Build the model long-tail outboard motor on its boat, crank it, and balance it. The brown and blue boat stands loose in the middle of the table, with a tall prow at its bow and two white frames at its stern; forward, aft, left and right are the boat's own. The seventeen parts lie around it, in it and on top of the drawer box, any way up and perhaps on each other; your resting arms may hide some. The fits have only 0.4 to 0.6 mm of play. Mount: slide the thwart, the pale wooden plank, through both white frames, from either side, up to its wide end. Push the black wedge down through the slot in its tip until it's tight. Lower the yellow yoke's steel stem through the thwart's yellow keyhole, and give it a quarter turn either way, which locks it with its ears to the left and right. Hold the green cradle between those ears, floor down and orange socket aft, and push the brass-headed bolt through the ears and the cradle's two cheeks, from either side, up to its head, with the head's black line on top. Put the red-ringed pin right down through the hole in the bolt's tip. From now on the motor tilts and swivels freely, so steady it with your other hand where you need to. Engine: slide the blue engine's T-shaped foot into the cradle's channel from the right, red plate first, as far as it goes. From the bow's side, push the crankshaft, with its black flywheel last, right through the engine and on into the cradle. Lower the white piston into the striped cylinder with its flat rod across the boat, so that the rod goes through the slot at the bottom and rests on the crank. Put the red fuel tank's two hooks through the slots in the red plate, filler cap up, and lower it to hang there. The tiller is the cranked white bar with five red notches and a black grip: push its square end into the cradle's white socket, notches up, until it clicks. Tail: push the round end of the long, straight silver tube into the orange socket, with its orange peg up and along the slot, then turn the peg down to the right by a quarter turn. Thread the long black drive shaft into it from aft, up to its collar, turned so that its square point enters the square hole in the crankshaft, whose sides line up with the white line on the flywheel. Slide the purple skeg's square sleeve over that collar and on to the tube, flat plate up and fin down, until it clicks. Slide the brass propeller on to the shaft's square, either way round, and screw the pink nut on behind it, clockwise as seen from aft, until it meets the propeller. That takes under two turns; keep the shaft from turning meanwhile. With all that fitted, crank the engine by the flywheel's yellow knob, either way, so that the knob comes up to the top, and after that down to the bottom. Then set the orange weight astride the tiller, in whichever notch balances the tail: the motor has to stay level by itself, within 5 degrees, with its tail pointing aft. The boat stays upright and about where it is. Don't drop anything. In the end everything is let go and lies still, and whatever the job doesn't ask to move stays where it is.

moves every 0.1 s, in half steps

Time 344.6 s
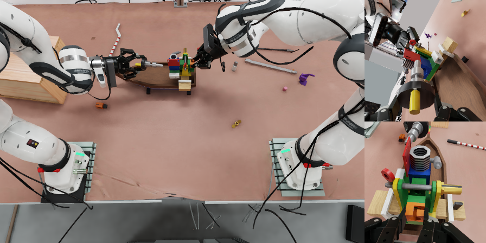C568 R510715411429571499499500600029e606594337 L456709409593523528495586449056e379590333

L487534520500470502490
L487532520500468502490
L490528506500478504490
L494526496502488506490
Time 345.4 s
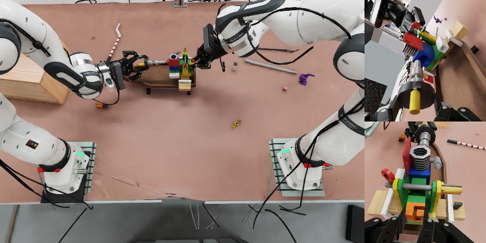C568 R510715411429571499499500600029e606594337 L458714414588521542505585448056e382592337

L510518494504498506490
L508518494504498506490
L502516494504498506490
L496514494504498506490
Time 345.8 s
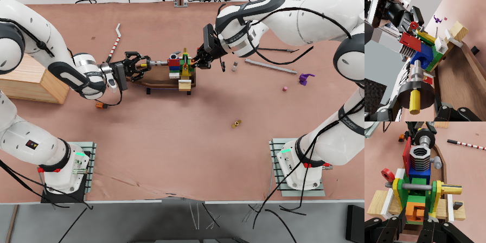C568 R510715411429571499499500600029e606594337 L460715414588521542505585448056e383593338

L492510494504498506490
L492508494504498506490
L492506494504498506490
L492506494504498506490
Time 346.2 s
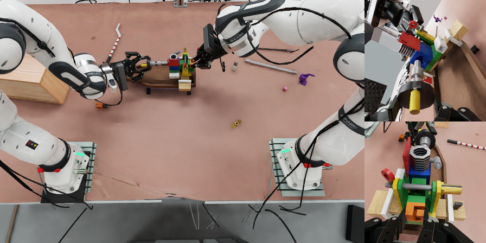C568 R510715411429571499499500600029e606594337 L460716414588521543505585448056e384593338

L492506492502498506490
L492506492
L494502492
L494498492
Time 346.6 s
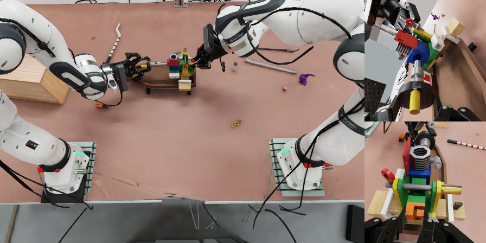C568 R510715411429571499499500600029e606594337 L460717414587523544503586449056e384593338

L496496494
L496494496
L498492498
L498492498
L498492498
L498492498
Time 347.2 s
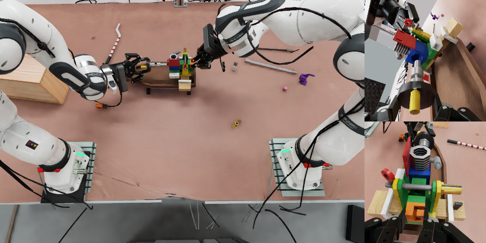C568 R510715411429571499499500600029e606594337 L459718413587523544503586449056e384593338

L498492498
L498494498
L500496500
hold
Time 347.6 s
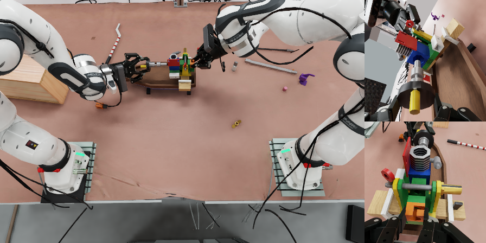C568 R510715411429571499499500600029e606594337 L459716413587523544503586449056e383592337

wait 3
L504504502500502500490
L508506504500504498490
L512506504
L516506505
L520506505
L524506505
L526506507
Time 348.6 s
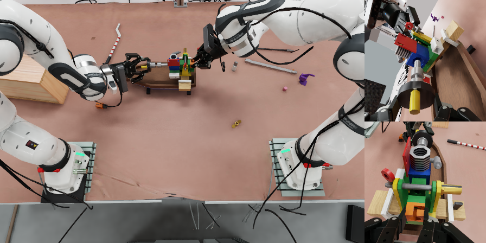C568 R510715411429571499499500600029e606594337 L460716412587523543503586449056e383592337

L530506511
L530506511
L532508513
L530512513
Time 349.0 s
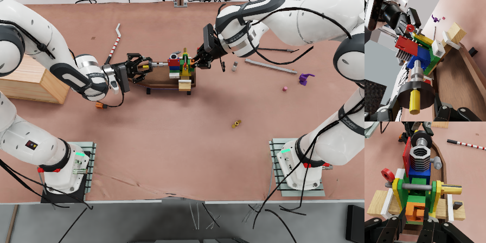C568 R510715411429571499499500600029e606594337 L462716412587522543503586449056e384592337

L534510513
L538510511
L542510511
L544508510
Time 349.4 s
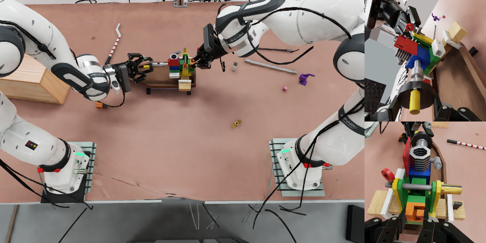C568 R510715411429571499500501600029e606594337 L463716412587523544503586449056e384592336

L544508510
L540508509
L536508509
L532510509
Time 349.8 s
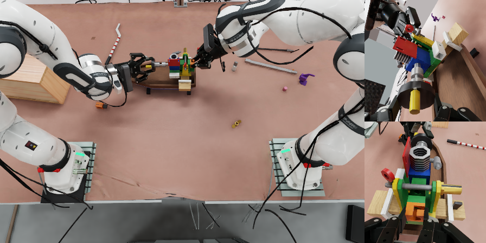C568 R510715411429571499500501600029e606594337 L465716412587523544503586448056e385593336

L530510509
L530510509
L530510509
L528510509
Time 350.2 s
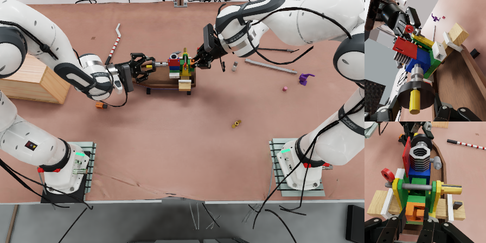C568 R510715411429571499500501600029e606594337 L466716412587523544503586448056e385593337

L528510509
L526510509
L526510509
L522510509
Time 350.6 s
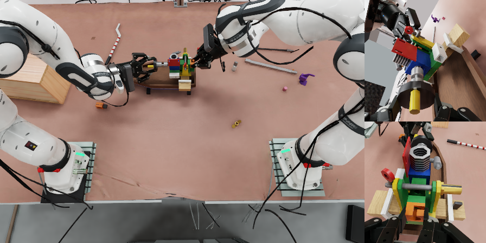C568 R510715411429571499500501600029e606594337 L468716412587523543503586449056e386593337

L514508508
L504508508
L498506506
L498504504
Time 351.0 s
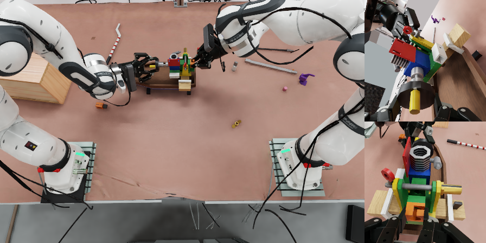C568 R510715411429571499500501600029e606594337 L470717413588522542503586449056e387594339

L498502502
L496500502
L494500500
L492500498
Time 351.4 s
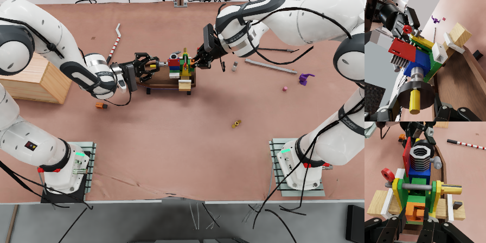C568 R510715411429571499499501600029e606594337 L470717413588522542503586449056e388595340

L492498498
L492498498
L492498498
L492498498
L496498498
L502498498500502500490
hold
hold
L504498498
L504498498
L504498498
L506498498
L506498498
L506498498
L506498500
L504500500
L504500500
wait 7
L504500498
L504500498
L506500498
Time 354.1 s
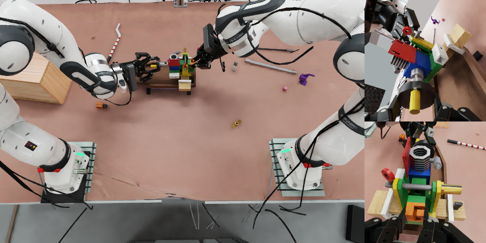C568 R510715411429571499499500600029e606594337 L471717413588522541502586449056e388595340

L508500498
L510500500
L512500498
L512500498
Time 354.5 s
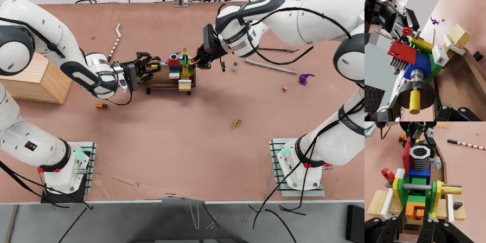C568 R510715411429571499499500600029e606594337 L472717413589522541502586450056e388595340

L512500498
L512500498
L512500498
L510500498
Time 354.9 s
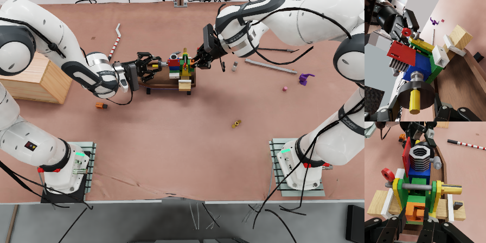C568 R510715411429571499499500600029e606594337 L473717413589522540501586450056e388595340

L510500498
L510500498
L512500498
L512500498
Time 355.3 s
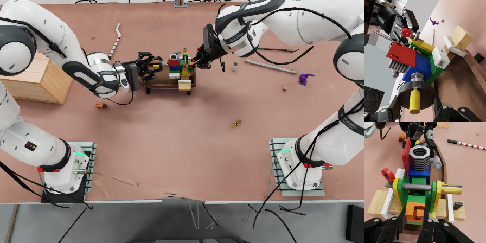C568 R510715411429571499499500600029e606594337 L474717413589522540501586450056e389595340

L512500498
L510500498
L508500498
L506500498
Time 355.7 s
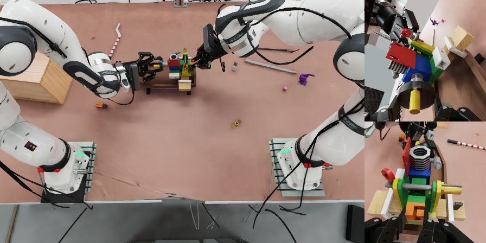C568 R510715411429571499499500600029e606594337 L475717413589522540501586449056e389595340

L506500498
L506500498
hold
hold
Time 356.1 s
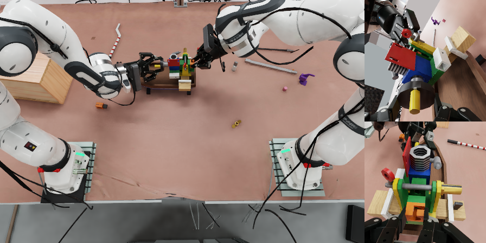C568 R510715411429571499499500600029e606594337 L475717413588522541503586449056e389595340

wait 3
L502500500
L506500500502502500490
L510500500
L514500500
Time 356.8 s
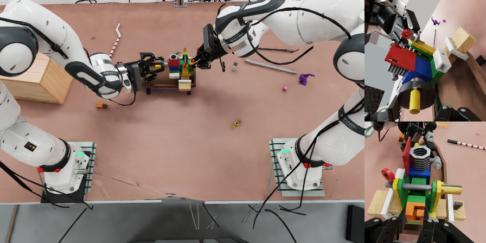C568 R510715411429571499499500600029e606594337 L476717413589522541503586449056e390595340

L516500501
L516500501
L516500503
L516500503
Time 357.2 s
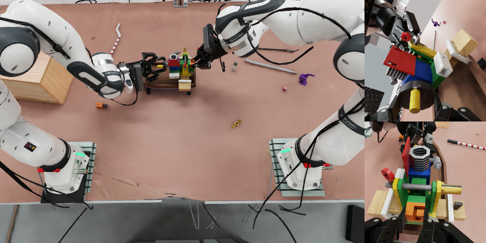C568 R510715411429571499499500600029e606594337 L479716413589521541503586449056e390596341

L514500502
L514500502
L512500502
L512500502
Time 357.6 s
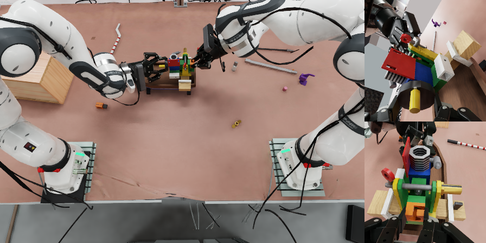C568 R510715411429571499499500600029e606594337 L481716413589521541503586449056e391596341

L508502502
L504502502
hold
hold
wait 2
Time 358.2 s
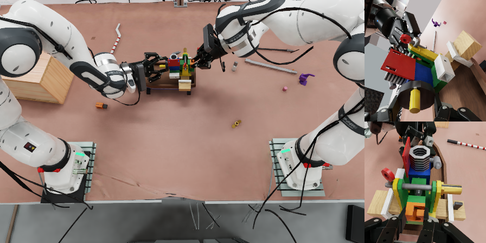C568 R510715411429571499499500600029e606594337 L481716413589521541503586449056e391596341

hold
hold
hold
hold
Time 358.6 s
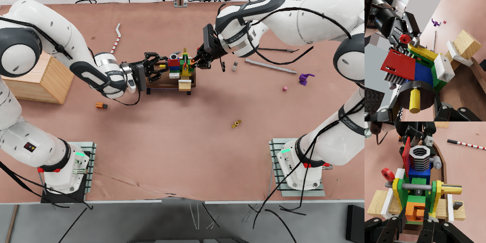C568 R510715411429571499499500600029e606594337 L481716413589521541502586450056e391596341

hold
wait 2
R498500500500500500514
R498500500500500500514
R498500500500500500514
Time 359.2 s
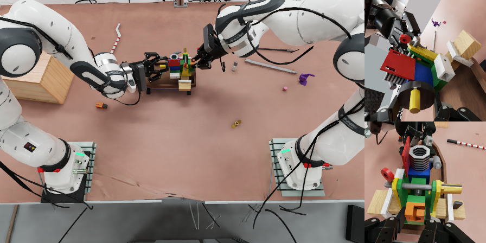C568 R510715411429571499499500600034e606594337 L481716413589521541502586450056e391596341

R498498500500500502509
R494492500 L496502502
R492488500 L496502502
R492486500 L496502502
R492486500 L496502502
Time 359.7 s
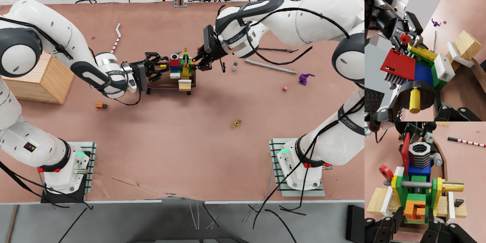C568 R511717411430571499500501600043e605594338 L482716413589521541502586450056e391596341

R494486502 L496502502
R496488502 L496502502
R498490500 L496502502
R506488498 L496502502
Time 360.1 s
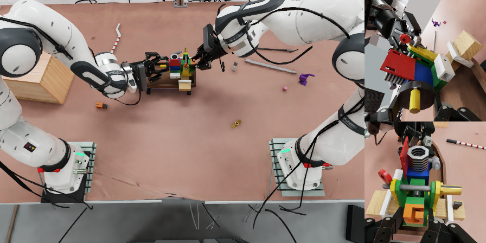C568 R510716411429571499500501600043e605594338 L482716413589521541502586450056e391596341

R512484496 L496502502
R520480497 L496502502
R526478495 L496502500
R538474491 L496502500
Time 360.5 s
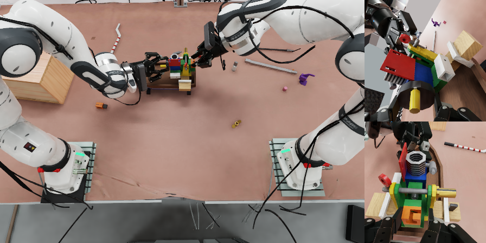C568 R510712413428570501501499600043e607593336 L482716413589521541502586450056e391596341

R546470488 L496502500
R557458486498496496500
R567444484496494496500
R580462499496494496508
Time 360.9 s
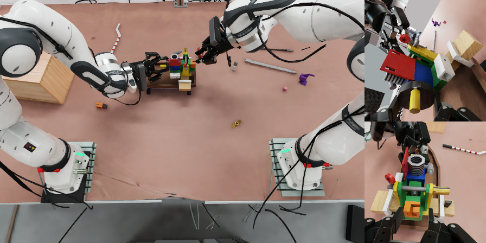C568 R516706414428569501500498600043e612591334 L482716413589521541502586450056e391596341

R592484511494494496508
R599508524494494496508
R583520519494494496500
R581530519496488494500
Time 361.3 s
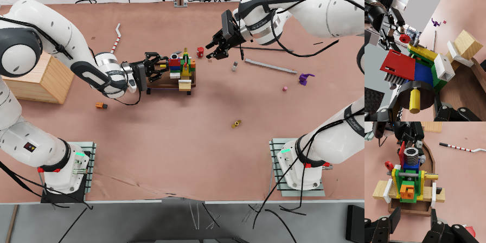C568 R526704418428569501500499600051e616589332 L482716413589522541502586450056e391596341

R581536519496484494500
R587540523496480494500
R575540521496484494500
R577546525498484494500
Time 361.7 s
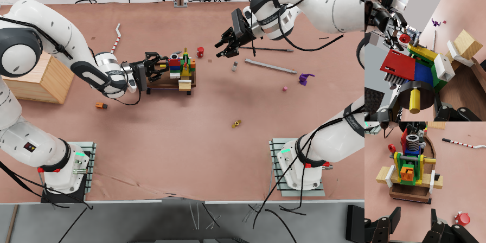C568 R539707422428569496494499600051e618590335 L482716413589522541502586450056e391596341

R575550527498482492500
R581554531498480492500
R569550528496482492500
R571554531496482494500
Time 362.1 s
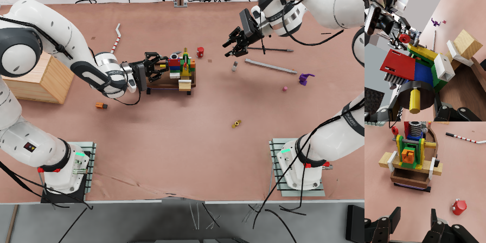C568 R549711426429570493488498599051e619591339 L482716413589522541502586450056e391596341

R575556529496480494500
R583562529496480494500
R573554525494482494500
R575558525494482494500
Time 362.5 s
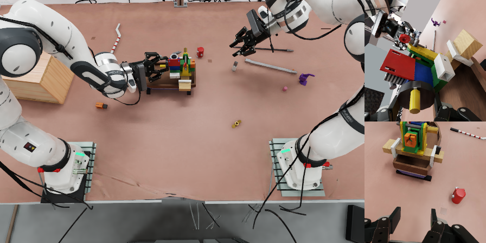C568 R559716430429569488481497598051e619594346 L482716413589522541502586450056e391596341

R577562523494480492500
R583568525496478492500
R571562519496480494500
R571568519494478494500
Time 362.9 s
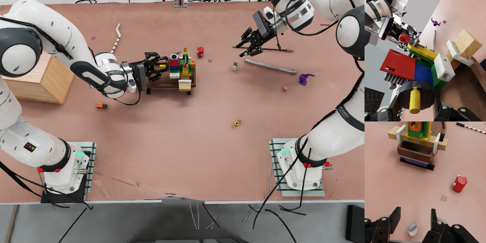C568 R568721433430570485475497597051e619597352 L481716413589522541502586450056e391596341

R571572517494476494500
R571574517494474494500
R568572514494476494500
R552560510494480494500
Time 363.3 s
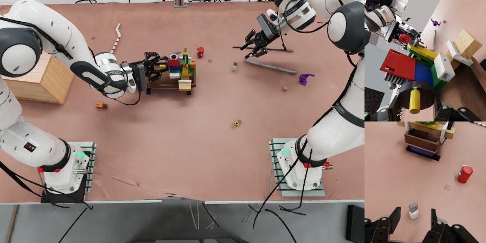C568 R576729437431569478466496594051e619603360 L481716413589522541502586450056e391596341

R532556501492484494500
R516552493492486492500
R508550486494486492500
R507546484494486492500
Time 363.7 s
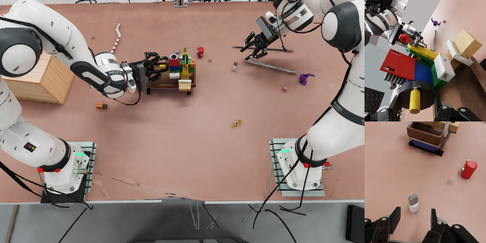C568 R577734437432569476463497593051e619606364 L481716413589522541502586450056e391596341

R507544484494488492500
R508542486494488492500
R508542488494488492500
R508542488496488492500
